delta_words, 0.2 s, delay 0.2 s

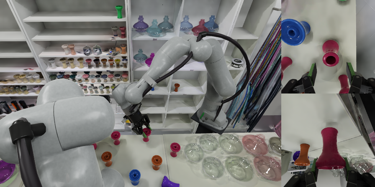R 42 820 591, 53 77 -35, 54 1 84, 55. L -312 808 554, 0 100 0, 10 0 100, 68. Camera 1136, 0 65 76, 100 0 0

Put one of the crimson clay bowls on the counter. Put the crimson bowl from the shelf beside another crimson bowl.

R right 4 down 8 near 1 tipaway 0 close 40 L down 9 open 1
